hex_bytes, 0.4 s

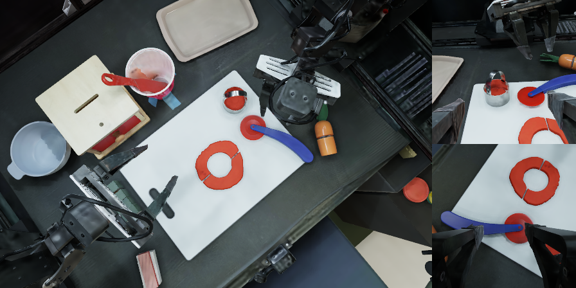R 124 583 135, -22 81 -54, -93 -2 36, 46. L -95 492 31, 70 14 70, 70 5 -72, 62. Camera 693, 0 99 13, 100 0 0

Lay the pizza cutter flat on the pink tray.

7DC7838699196DF4D544F800800800800800800000
